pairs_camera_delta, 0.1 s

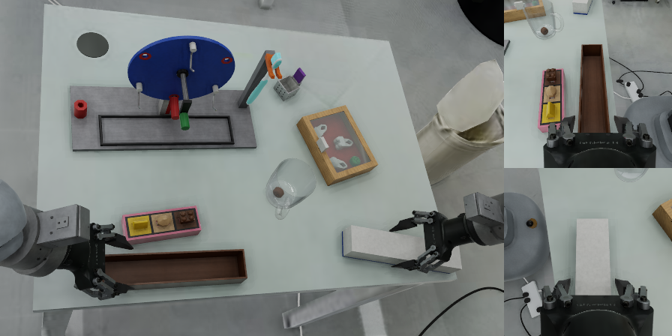R 281 158 1022, -61 32 72, 6 -89 45, 72. L -193 158 819, 38 33 87, 12 91 -40, 64. Camera 880, 31 -42 -86

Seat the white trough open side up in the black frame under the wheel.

R: position x=+0 y=+0 z=+0 grip=+1 | L: position x=-1 y=-3 z=-7 rotation rx=+0.0 ry=+0.0 rz=-0.1 grip=+1
